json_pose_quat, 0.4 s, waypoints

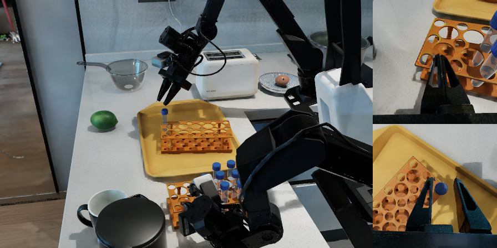R 462 -259 146, 53 40 -75, 60 -80 0, 25. L 430 120 67, 38 -88 -30, -92 -39 -4, 0. Camera 491 745 658, -8 -85 -51, -100 10 0
{"right": {"position": [0.462, -0.259, 0.146], "rotation": [0.113, -0.888, -0.295, -0.333], "gripper": 0.025}, "left": {"position": [0.430, 0.120, 0.067], "rotation": [0.315, 0.665, -0.455, 0.501], "gripper": 0.000}}

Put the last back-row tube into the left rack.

{"right": {"position": [0.460, -0.261, 0.111], "rotation": [0.107, -0.889, -0.294, -0.334]}, "left": {"position": [0.423, 0.123, 0.052], "rotation": [0.317, 0.681, -0.449, 0.483]}}
